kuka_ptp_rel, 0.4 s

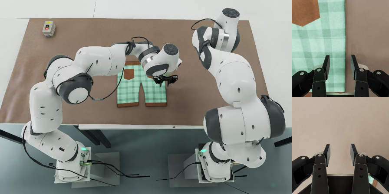R joints -49 -26 50 -134 22 115 75, 457 -348 171, 1 1 -100, -100 -8 -1, 39. L joints -32 29 -31 -102 19 126 -68, 381 -121 32, 0 0 -100, 2 -100 0, 40. Camera -195 -14 1123, 41 0 -91, 1 -100 0

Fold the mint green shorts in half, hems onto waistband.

R: PTP_REL {A1 0.00, A2 0.00, A3 0.00, A4 0.00, A5 0.00, A6 0.02, A7 0.11}
R: GRIP(39.4)
L: PTP_REL {A1 -0.28, A2 0.42, A3 0.31, A4 -0.14, A5 0.39, A6 0.55, A7 -0.15}
L: GRIP(39.3)
